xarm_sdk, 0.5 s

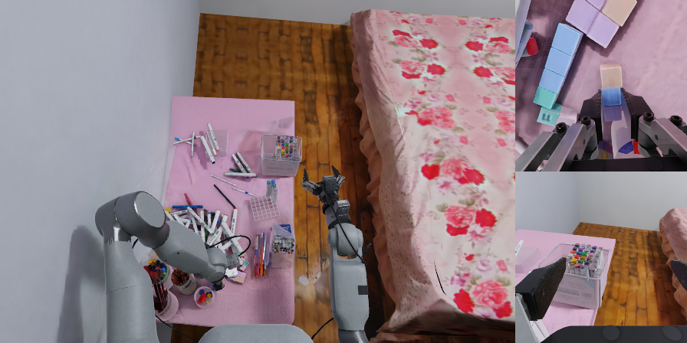R 663 -217 283, 96 14 -26, 15 -99 1, 100. L 307 154 16, -3 8 -100, -94 -35 0, 18. Camera 77 -4 1336, 47 0 -88, 1 -100 0
right.set_servo_cartesian([663.5, -217.3, 282.6, 178.1, -75.1, 10.3])
right.set_gripper_position(850)
left.set_servo_cartesian([307.1, 153.6, 16.3, -180.0, 5.1, -69.7])
left.set_gripper_position(152)

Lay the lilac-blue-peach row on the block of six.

left.set_servo_cartesian([318.3, 158.3, 53.8, -181.1, 5.1, -81.2])
left.set_gripper_position(92)
